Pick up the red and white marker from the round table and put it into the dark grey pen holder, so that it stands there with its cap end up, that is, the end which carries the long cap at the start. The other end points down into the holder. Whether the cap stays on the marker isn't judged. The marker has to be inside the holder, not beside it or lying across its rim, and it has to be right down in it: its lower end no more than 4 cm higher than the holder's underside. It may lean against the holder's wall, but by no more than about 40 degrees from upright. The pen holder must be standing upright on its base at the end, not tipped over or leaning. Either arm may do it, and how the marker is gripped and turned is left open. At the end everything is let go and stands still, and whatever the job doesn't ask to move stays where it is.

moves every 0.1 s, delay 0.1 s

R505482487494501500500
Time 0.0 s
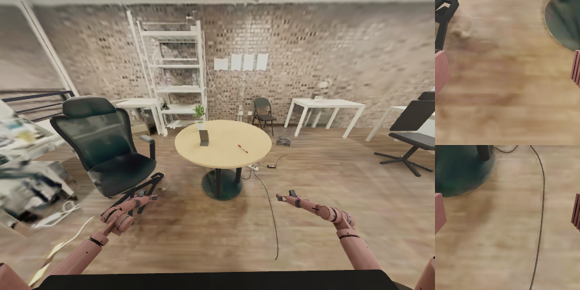C532 R614686386498567574600500503081e620633258 L390684383497565576600502502081e388632254 E500530

R509465475489503501500 L501504497
R512456475489503500500 L501503497
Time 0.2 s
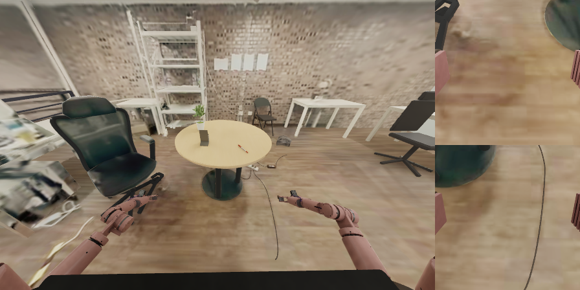C532 R615682381498572569600500502081e620633259 L390684383497565576600502502081e388632254 E500530

R512456474488503500500 L500502498
R512455475488503500500 L500502499
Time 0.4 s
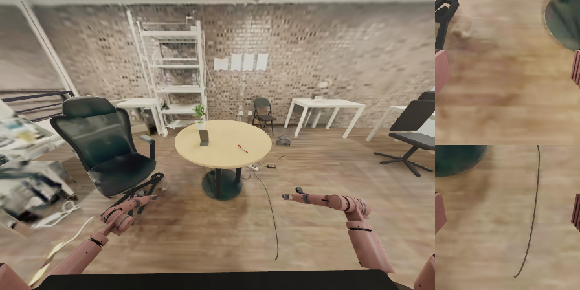C532 R619674375500579562600500500081e622632263 L390684383497565576600502502081e388632254 E500530

R511455475488502500500 L501502499
R511455475488502501500
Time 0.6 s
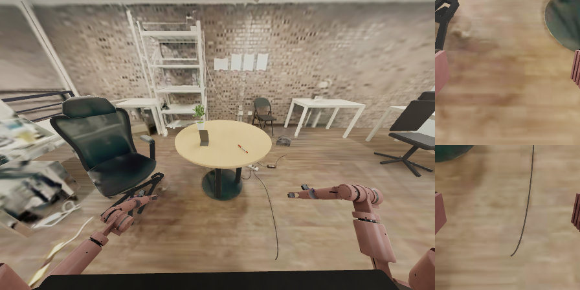C532 R621667370502583555600499498081e625631269 L390684383497565576600502502081e388632254 E500530

R512455476488503501500
R512456476487503501500
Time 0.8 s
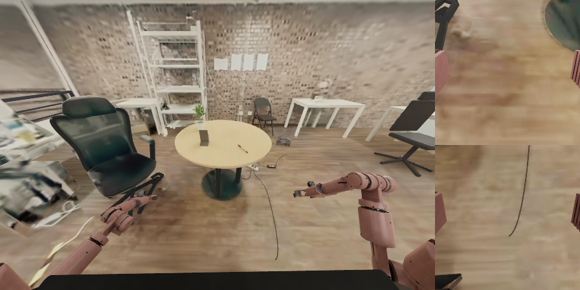C532 R624658363502589546600499496081e629628278 L390684383497565576600502502081e388632254 E500530

R511455476487503501500
R511455476487503502500
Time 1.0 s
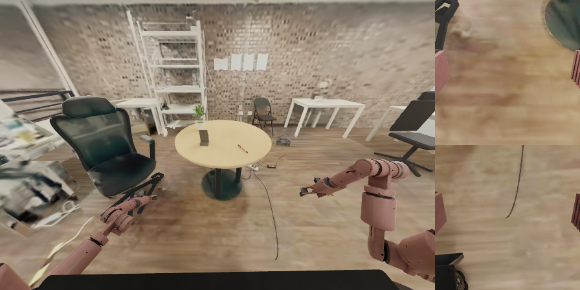C532 R627647356504594534600499493081e634620292 L390684383497565576600502502081e388632254 E500530

R511456476487503502500
R511456474486503502500e571431515
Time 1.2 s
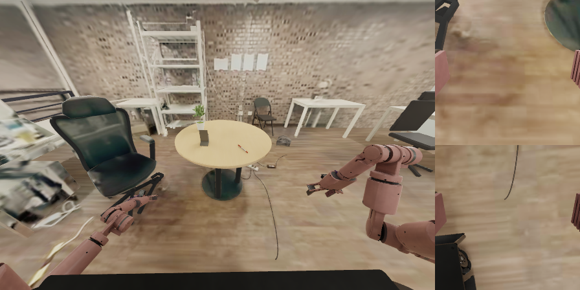C532 R629640351503596526600499491081e637614299 L390684383497565576600502502081e388632254 E500530

R517457471485502500500
R511475484492501500500
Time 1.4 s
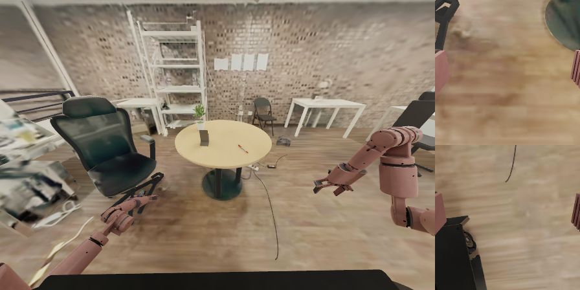C532 R632628344502599513599500487081e654597303 L390684383497565576600502502081e388632254 E500530

R503493498
hold
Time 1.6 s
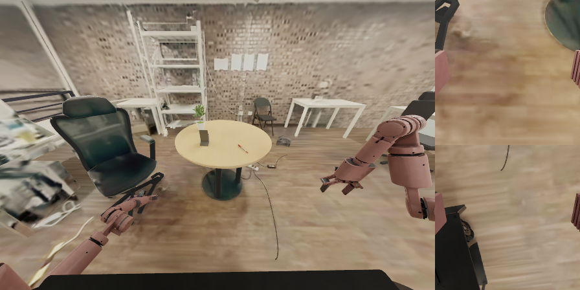C532 R634624342502600510599499486081e658590305 L390684383497565576600502502081e388632254 E500530

hold
R498500500
R498500500
hold
B505499504
B510497508
B514496512
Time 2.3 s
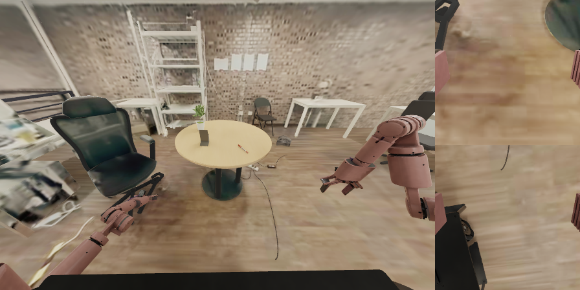C532 R634624342502600509599499486081e658590305 L390684383497565576600502502081e388632254 E500530

B517495513
B518494515
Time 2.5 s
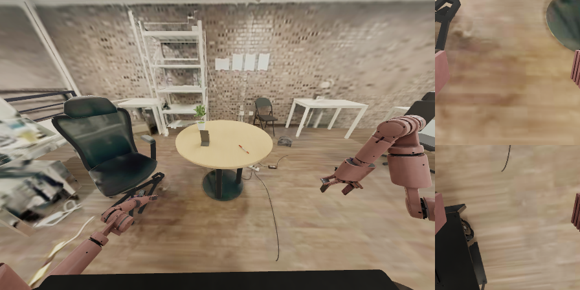C532 R634624342502600509599499486081e658590305 L390684383497565576600502502081e388632254 E500530

B518494515
B519494515
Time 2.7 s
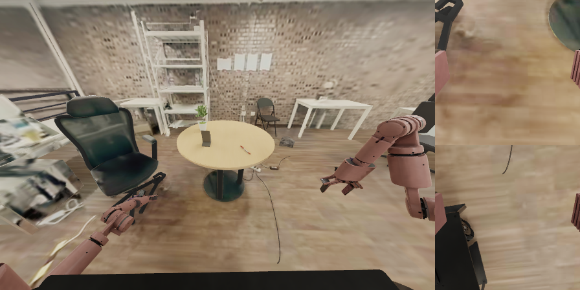C532 R634624342502600509599499487081e658590305 L390684383497565576600502502081e388632254 E500530

B519494516
B519494516
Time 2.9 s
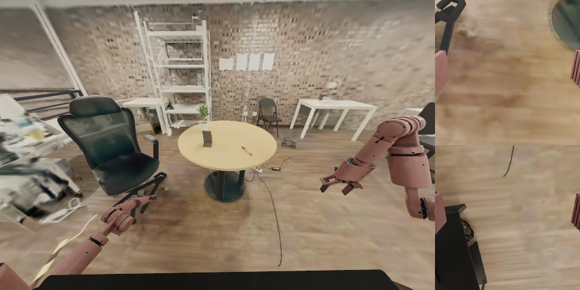C532 R634624342502600509599499487081e658590305 L390684383497565576600502502081e388632254 E500530

B519493516
B519493515
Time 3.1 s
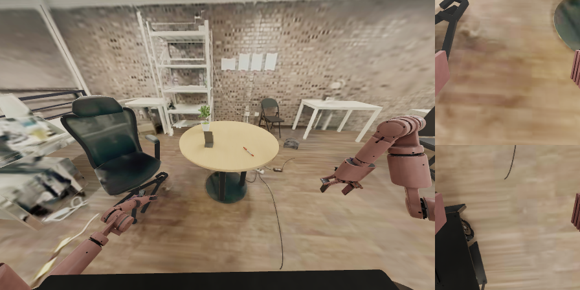C532 R634624342502600509599499487081e658590305 L390684383497565576600502502081e388632254 E500530

B518493515
B518494515
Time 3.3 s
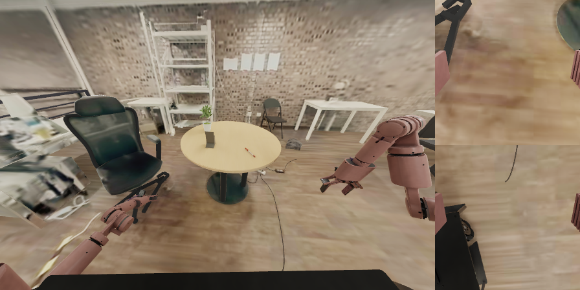C532 R634624342502600509599499487081e658590305 L390684383497565576600502502081e388632254 E500530

B518494515
B519494516
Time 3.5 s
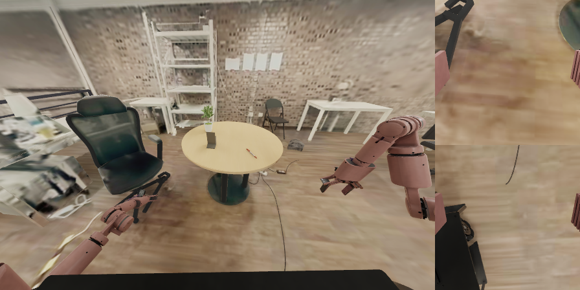C532 R634624342502600509599499487081e658590305 L390684383497565576600502502081e388632254 E500530

B519494516
B519494516
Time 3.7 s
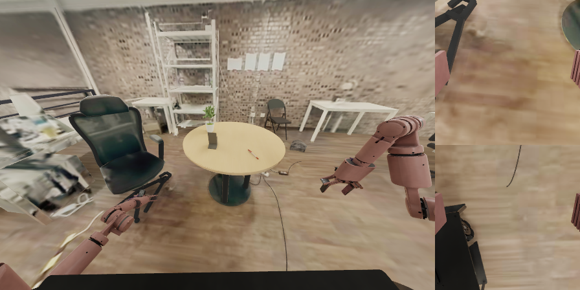C532 R634624342502600509599499487081e658590305 L390684383497565576600502502081e388632254 E500530

B519494516
B518494515
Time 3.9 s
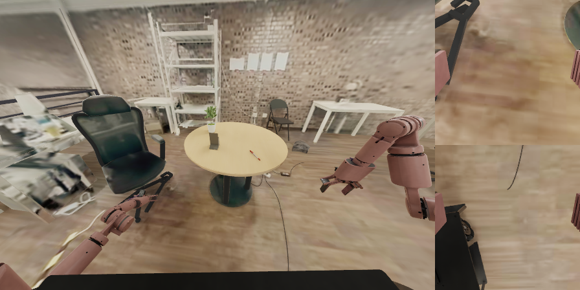C532 R634624342502600509599499487081e658590305 L390684383497565576600502502081e388632254 E500530

B518493515
B518493515
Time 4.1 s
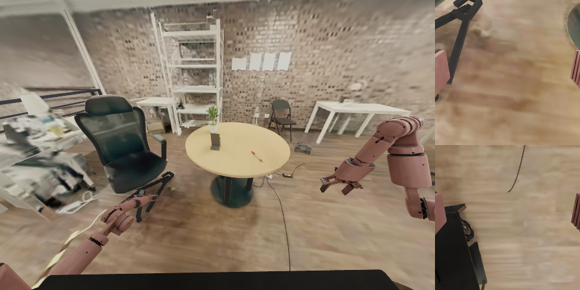C532 R634624342502600509599499487081e658590305 L390684383497565576600502502081e388632254 E500530

B519493516
B519494516
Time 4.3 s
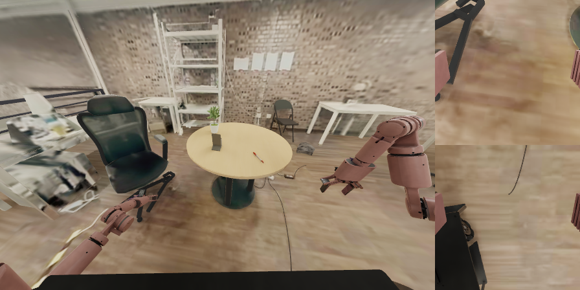C532 R634624342502600509599499487081e658590305 L390684383497565576600502502081e388632254 E500530

B519494516
B519494516
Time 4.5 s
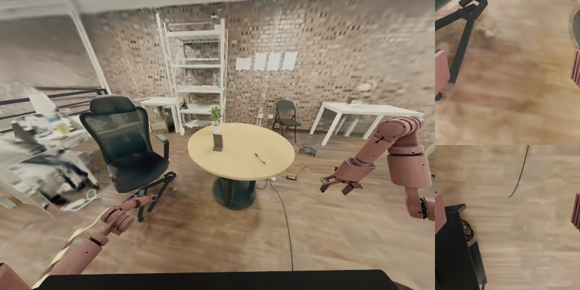C532 R634624342502600509599499487081e658590305 L390684383497565576600502502081e388632254 E500530

B518494515
B518493515
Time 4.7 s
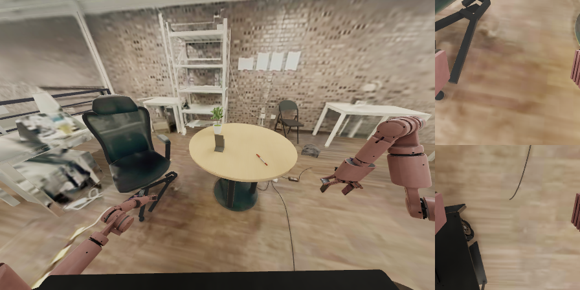C532 R634624342502600509599499487081e658590305 L390684383497565576600502502081e388632254 E500530

B518493515
B518493516
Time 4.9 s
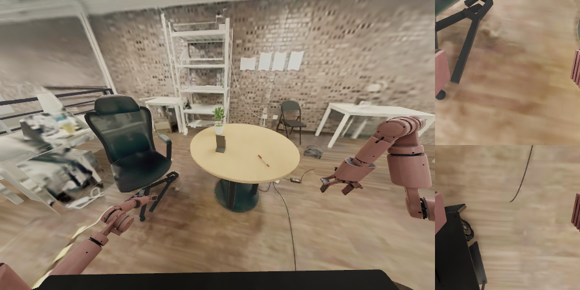C532 R634624342502600509599499487081e658590305 L390684383497565576600502502081e388632254 E500530

B519494516
B519494516
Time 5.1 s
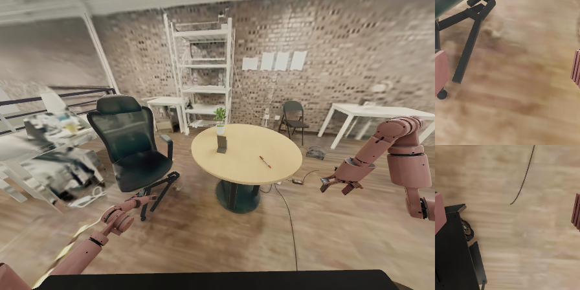C532 R634624342502600509599499487081e658590305 L390684383497565576600502502081e388632254 E500530

B519494516
B519494515
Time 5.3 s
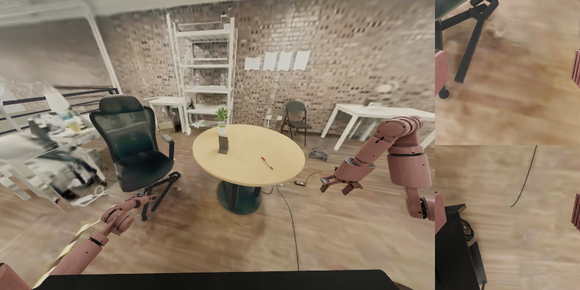C532 R634624342502600509599499487081e658590305 L390684383497565576600502502081e388632254 E500530

B518493515
B518493515
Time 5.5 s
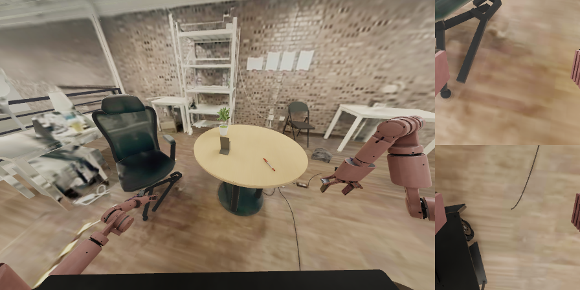C532 R634624342502600509599499487081e658590305 L390684383497565576600502502081e388632254 E500530

B518493515
B518494516
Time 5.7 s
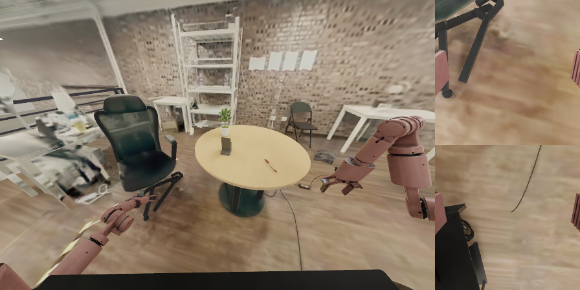C532 R634624342502600509599499487081e658590305 L390684383497565576600502502081e388632254 E500530

B518494516
B519494516
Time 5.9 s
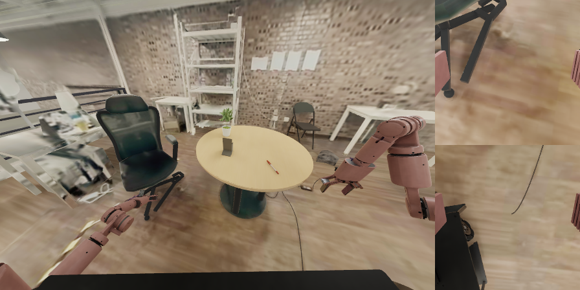C532 R634624342502600509599499487081e658590305 L390684383497565576600502502081e388632254 E500530

B519494516
B519493515
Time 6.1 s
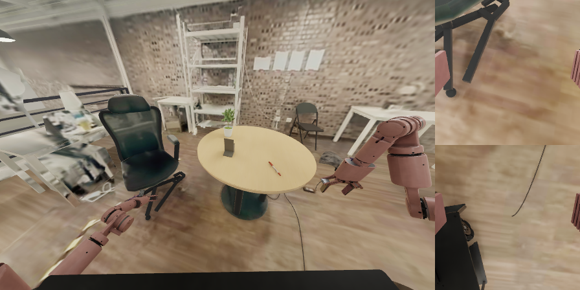C532 R634624342502600509599499487081e658590305 L390684383497565576600502502081e388632254 E500530

B518493515
B518493515
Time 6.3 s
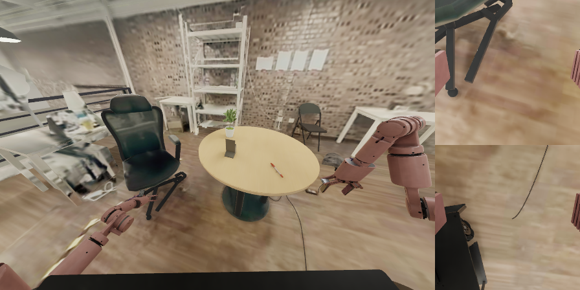C532 R634624342502600509599499487081e658590305 L390684383497565576600502502081e388632254 E500530

B518494515
B518494515
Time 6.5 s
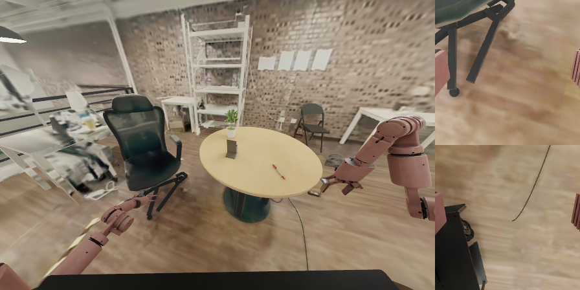C532 R634624342502600509599499487081e658590305 L390684383497565576600502502081e388632254 E500530

B519494516
B519494516
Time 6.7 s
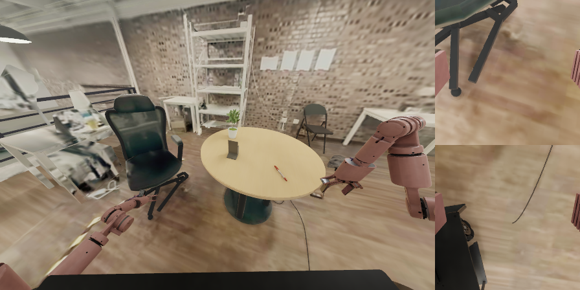C532 R634624342502600509599499487081e658590305 L390684383497565576600502502081e388632254 E500530

B519494515
B519494515
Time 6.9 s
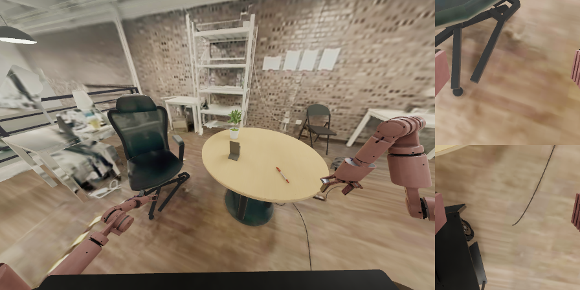C532 R634624342502600509599499487081e658590304 L390684383497565576600502502081e388632254 E500530

B518494515
B518495516
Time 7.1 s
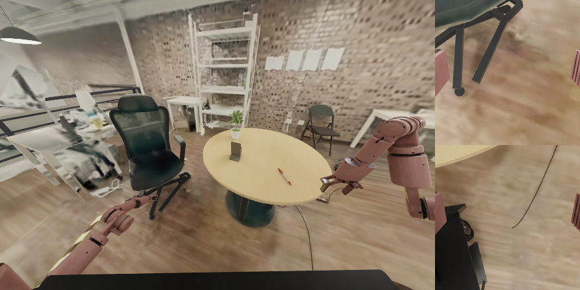C532 R634624342502600509599499487081e658590305 L390684383497565576600502502081e388632254 E500530

B518495516
B519495516
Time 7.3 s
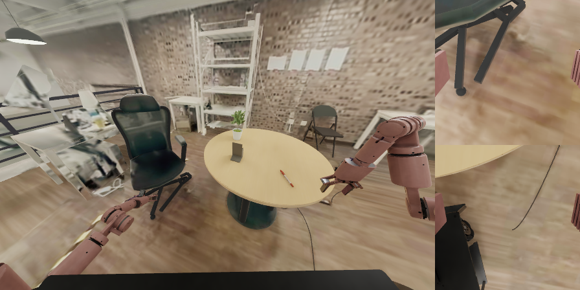C532 R634624342502600509599499487081e658590305 L390684383497565576600502502081e388632254 E500530

B519495516
B519495515
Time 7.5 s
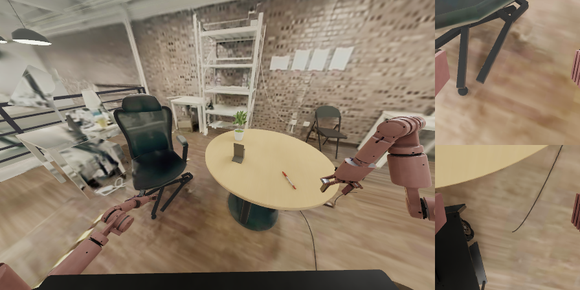C532 R634624342502600509599499487081e658590305 L390684383497565576600502502081e388632254 E500530

B519495515
B519495515
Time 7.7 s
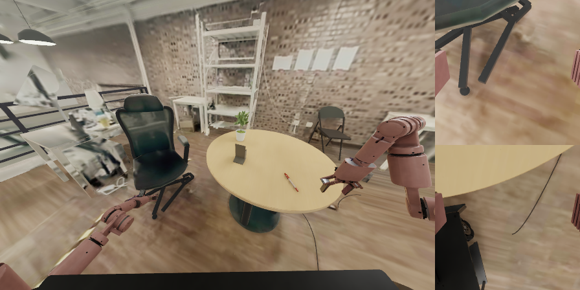C532 R634624342502600509599499487081e658590305 L390684383497565576600502502081e388632254 E500530

B519495516
B519495516
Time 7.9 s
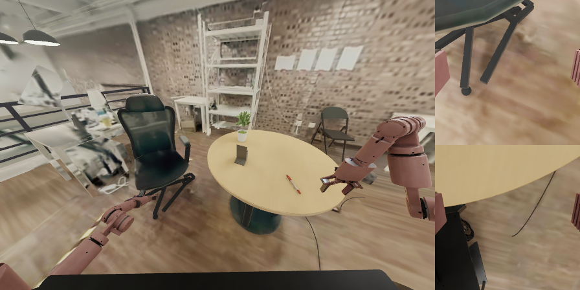C532 R634624342502600509599499487081e658590305 L390684383497565576600502502081e388632254 E500530

B519495516
B519495515
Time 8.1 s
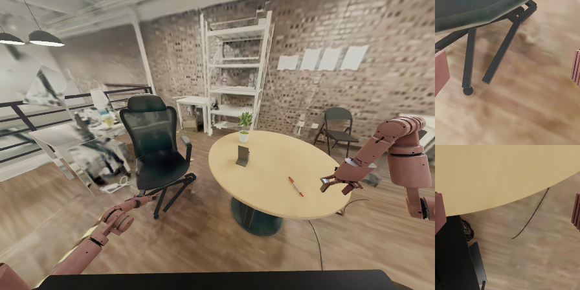C532 R634624342502600509599499487081e658590305 L390684383497565576600502502081e388632254 E500530

B519495515
B519495515
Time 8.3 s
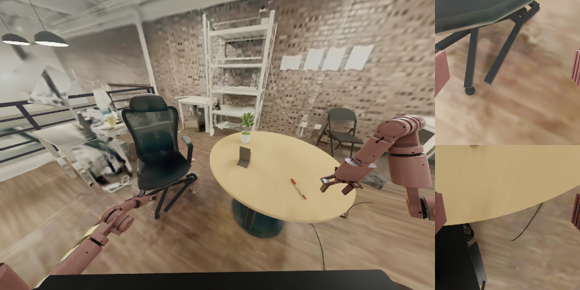C532 R634624342502600509599499487081e658590305 L390684383497565576600502502081e388632254 E500530

B519495516
B519495516
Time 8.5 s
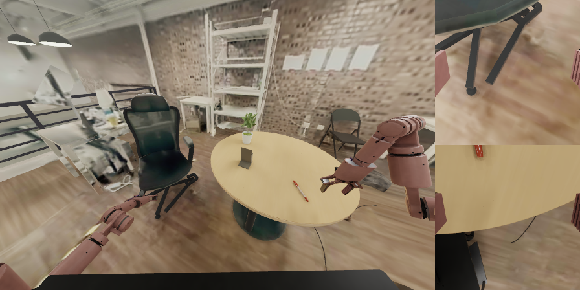C532 R634624342502600509599499487081e658590305 L390684383497565576600502502081e388632254 E500530

B519495516
B519495515
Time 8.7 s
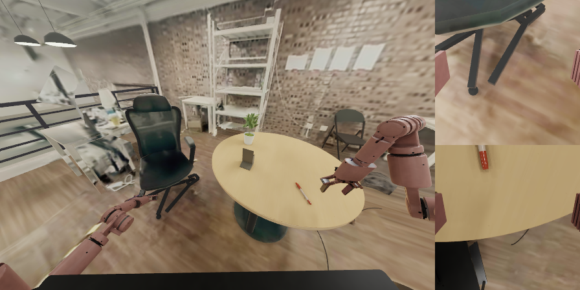C532 R634624342502600509599499487081e658590305 L390684383497565576600502502081e388632254 E500530

B519495515
B519495515
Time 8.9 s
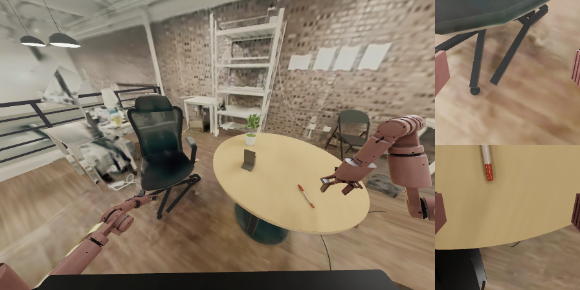C532 R634624342502600509599499487081e658590305 L390684383497565576600502502081e388632254 E500530

B519495516
B519495516
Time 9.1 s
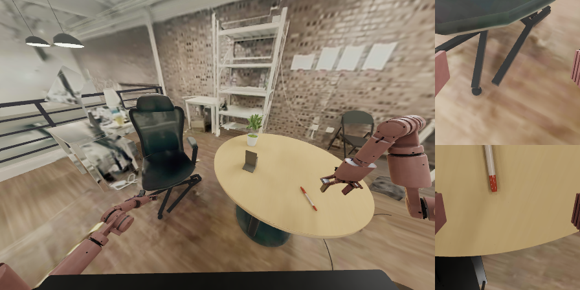C532 R634624342502600509599499487081e658590305 L390684383497565576600502502081e388632254 E500530

B518495516
B518495516
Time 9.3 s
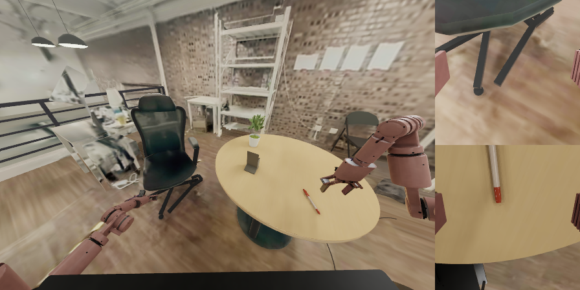C532 R634624342502600509599499487081e658590305 L390684383497565576600502502081e388632254 E500530

B518495515
B519495515
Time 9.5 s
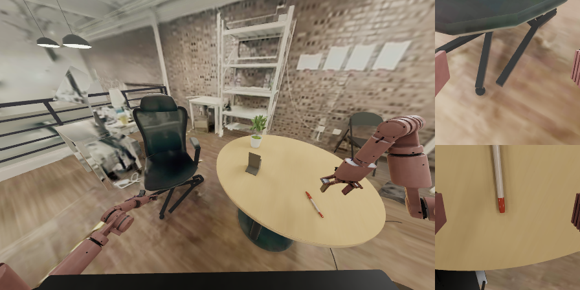C532 R634624342502600509599499487081e658590305 L390684383497565576600502502081e388632254 E500530

B519495515
B519495515
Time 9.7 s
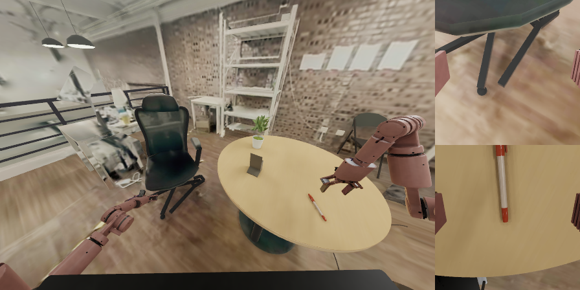C532 R634624342502600509599499487081e658590305 L390684383497565576600502502081e388632254 E500530

B519495516
B519495516
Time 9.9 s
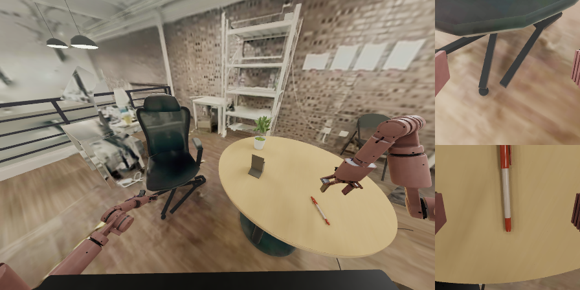C532 R634624342502600509599499487081e658590305 L390684383497565576600502502081e388632254 E500530

B519495516
B514496511
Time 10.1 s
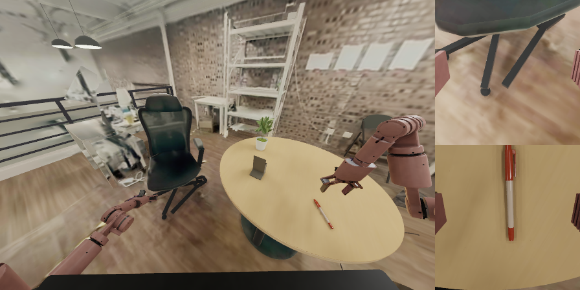C532 R634624342502600509599499487081e658590304 L390684383497565576600502502081e388632254 E500530

B510497507
B505499503
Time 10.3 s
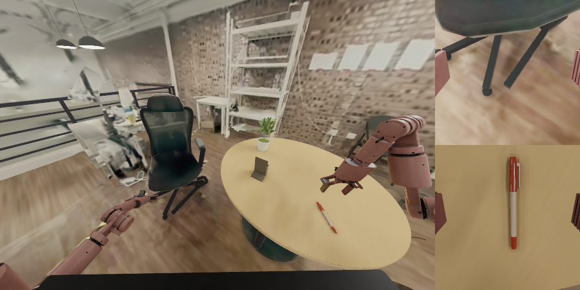C532 R634624342502600509599499487081e658590305 L390684383497565576600502502081e388632254 E500530

hold
hold
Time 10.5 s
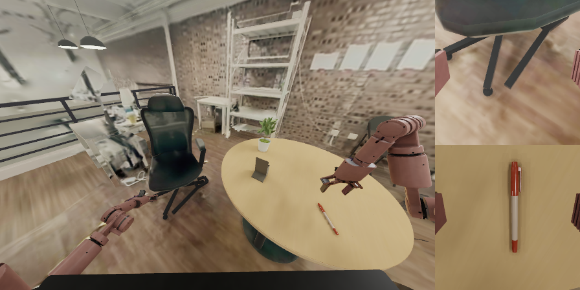C532 R634624342502600509599499487081e658590305 L390684383497565576600502502081e388632254 E500530

hold
R501506499497500500460
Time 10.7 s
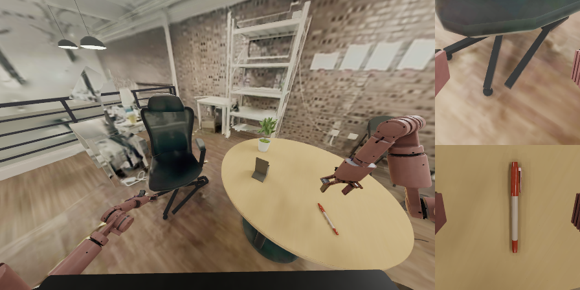C532 R634624342502600509599499487081e658590305 L390684383497565576600502502081e388632254 E500530

R502512499494500500460
R502514499493500501465
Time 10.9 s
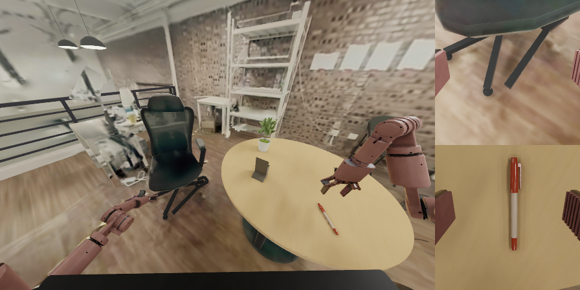C532 R634626341502600506599499487063e658590304 L390684383497565576600502502081e388632254 E500530

R502514498493499501484e512489493
R502511498495500501500e515486492
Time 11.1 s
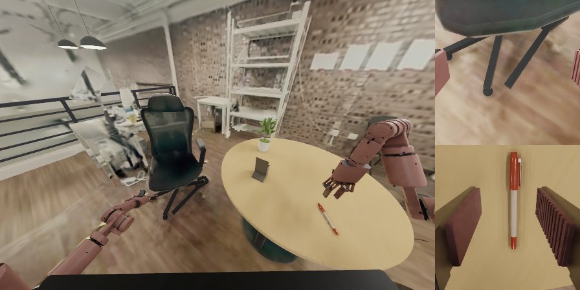C532 R634628341501600502599499487039e658591304 L390684383497565576600502502081e388632254 E500530

R504511498495500500500
R502513498494500500500
